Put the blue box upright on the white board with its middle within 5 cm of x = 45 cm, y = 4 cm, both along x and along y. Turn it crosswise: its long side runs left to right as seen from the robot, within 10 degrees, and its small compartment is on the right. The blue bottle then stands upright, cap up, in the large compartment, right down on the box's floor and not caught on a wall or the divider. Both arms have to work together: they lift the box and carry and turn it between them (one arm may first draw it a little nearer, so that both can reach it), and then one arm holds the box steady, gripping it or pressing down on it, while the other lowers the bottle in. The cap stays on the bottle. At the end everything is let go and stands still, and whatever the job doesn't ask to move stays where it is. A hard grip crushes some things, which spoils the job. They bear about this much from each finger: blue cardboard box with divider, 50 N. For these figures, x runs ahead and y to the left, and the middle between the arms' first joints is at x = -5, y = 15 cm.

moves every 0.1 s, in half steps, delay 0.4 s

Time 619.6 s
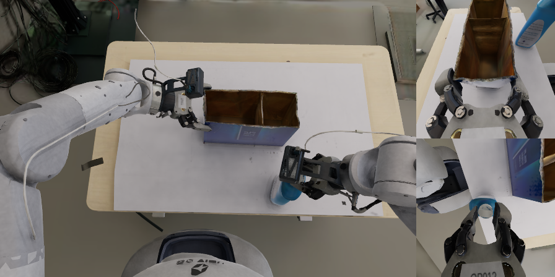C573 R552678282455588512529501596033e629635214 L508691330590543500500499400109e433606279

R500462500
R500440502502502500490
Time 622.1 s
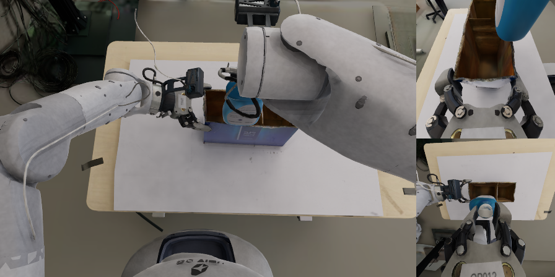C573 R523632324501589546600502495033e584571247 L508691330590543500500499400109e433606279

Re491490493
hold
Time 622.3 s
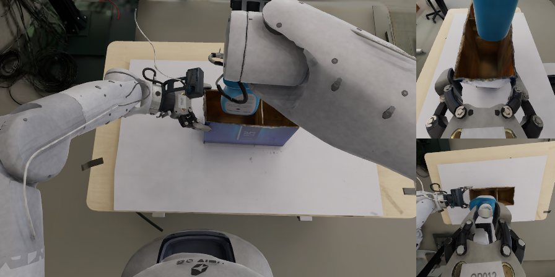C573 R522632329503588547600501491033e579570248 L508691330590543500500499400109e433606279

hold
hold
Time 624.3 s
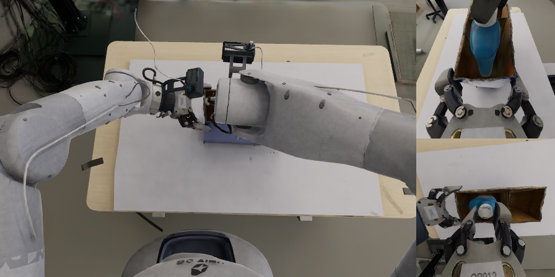C573 R520674331503588547600501491033e577584262 L508691330590543500500499400109e433606279

R502502498500500500506e485484492
R504500500
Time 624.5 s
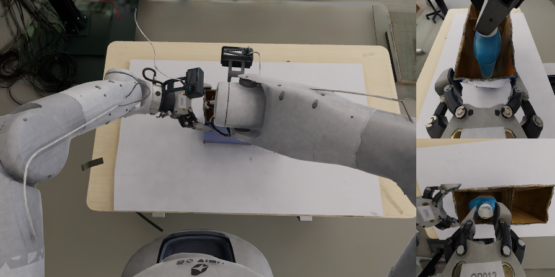C573 R520677331503588547600501491034e575583262 L508691330590543500500499400109e433606279

R504502498
R500504496
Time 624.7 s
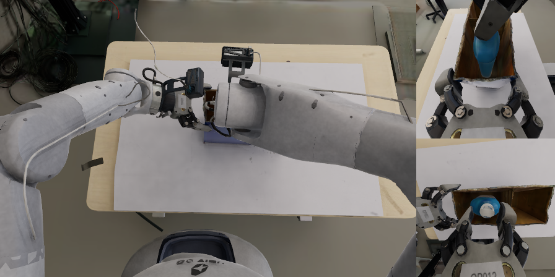C573 R520677331503588547600502491056e574583261 L508691330590543500500499400109e433606279

R500504498
hold
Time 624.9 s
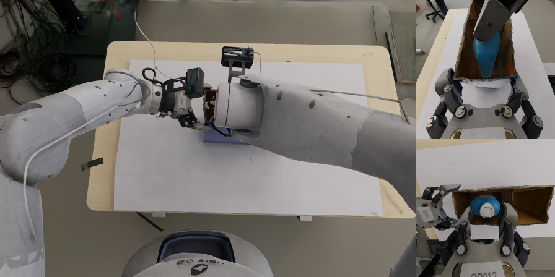C573 R520677331503588547600501491059e573581261 L508691330590543500500499400109e433606279

hold
hold
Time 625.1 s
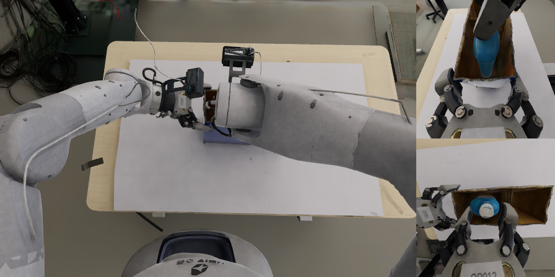C573 R520677331503588547600501491059e573581261 L508691330590543500500499400109e433606279

hold
hold
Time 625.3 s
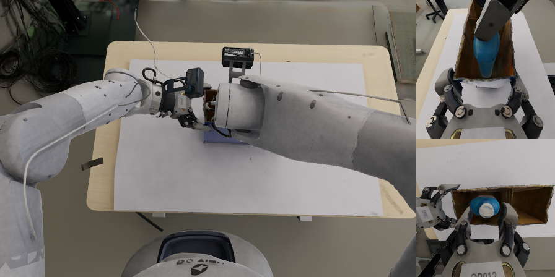C573 R520677331503588547600501491059e573581261 L508691330590543500500499400109e433606279

R500486496500500500513 L500500500500500500518
R501474492500498500513 L500500500500500500518
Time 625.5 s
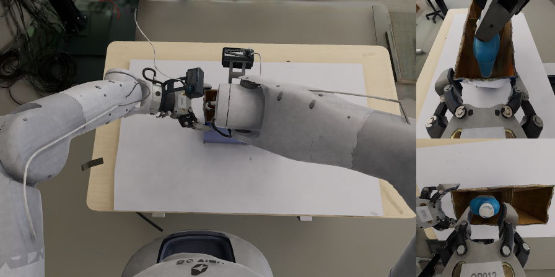C573 R520677331503588547600501491059e573581261 L508691330590543500500499400109e433606279

R504456485500492500540e492454465 L490496499500500500514
R506446483500488500540e494444452 L482492498
R521434487504486498540 L462480502e494476497
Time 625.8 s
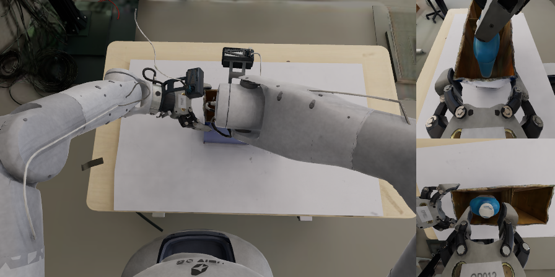C573 R520677330503588547600501491061e573581260 L508691330590543500500499400110e433606279

R527430489504484498525 L448472502e489470495
R529438491502486500513 L438472501
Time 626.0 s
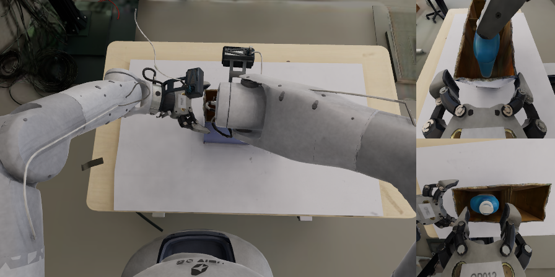C573 R520674329502589546600502493076e573578258 L508691330590543499500499400124e433606279

R528446495500488500500 L438470501
R528460497500492500500 L448472502
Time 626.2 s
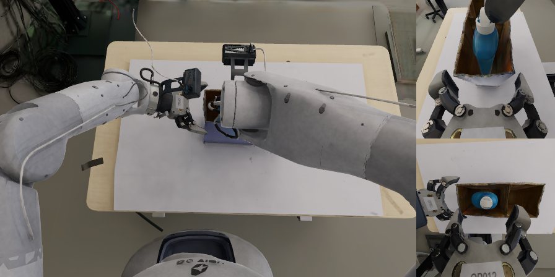C573 R521669327500589546600501498107e573573254 L505690330591543499500499400125e432605278

R524466499 L456476503
R514484498 L476486501
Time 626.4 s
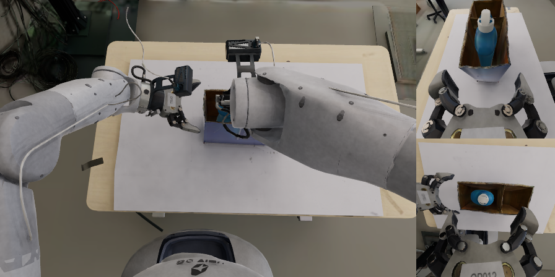C573 R523662326498588547600501504124e575570249 L500687330590543499500499400125e430602278

R504494500 L492494501
hold
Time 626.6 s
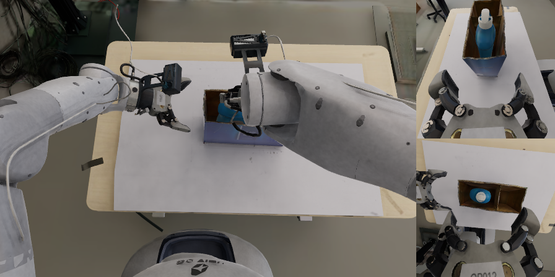C573 R526658325496589546600501508126e578567245 L494685330590543499500499400125e428599277

hold
hold
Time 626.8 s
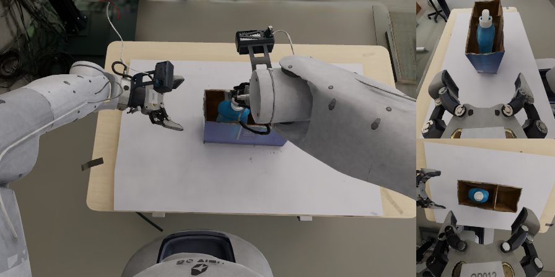C573 R528655325495588546600501508126e579566243 L490683330590543500500499400125e426598276

hold
hold
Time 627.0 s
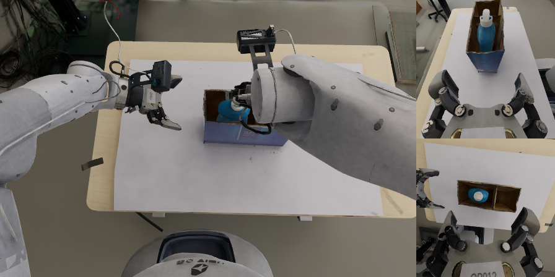C573 R528654325495588547600501508126e579566243 L490683330590543500500499400125e425598276

hold
hold
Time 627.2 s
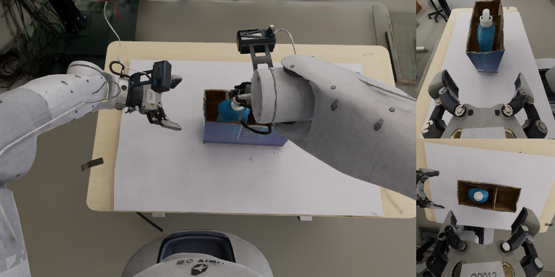C573 R528654325495588547600501508126e579566243 L490683330590543500500499400125e425598276

hold
hold
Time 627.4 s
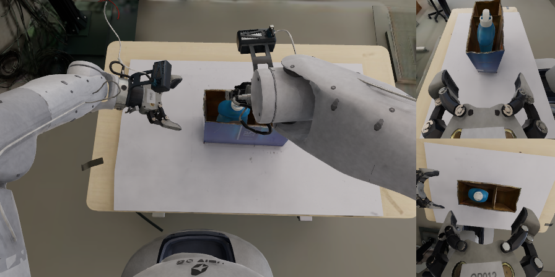C573 R528654325495588547600501508126e579566243 L490683330590543500500499400125e425598276

hold
hold
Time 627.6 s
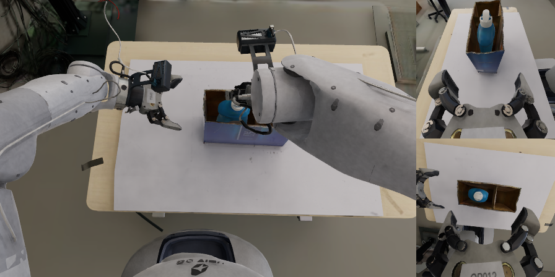C573 R528654325495588547600501508126e580566243 L490682330590543500500499400125e425598276

hold
hold
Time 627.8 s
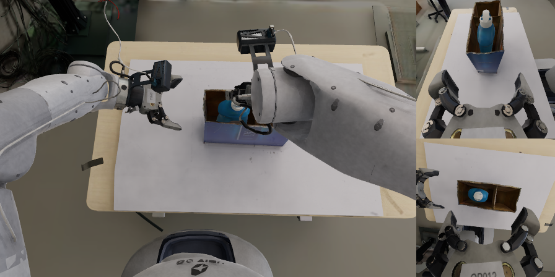C573 R528654325495588547600501508126e580566243 L490682330590543500500499400125e425598276

hold
hold
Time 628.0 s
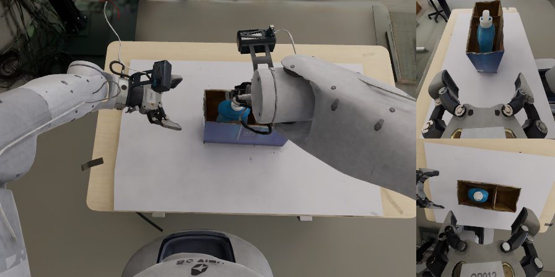C573 R528654325495588547600501508126e580566243 L490682330590543500500499400125e425598276

done
